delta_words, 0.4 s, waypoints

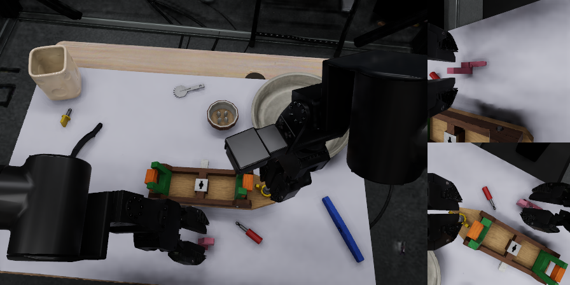R 108 616 187, -15 98 -14, -40 7 91, 5. L -25 694 102, 50 87 -5, 8 0 100, 26. Camera 759, 0 91 41, 100 0 0

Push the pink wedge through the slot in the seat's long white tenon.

R right 0 close 2 L right 6 down 11 near 1 close 1
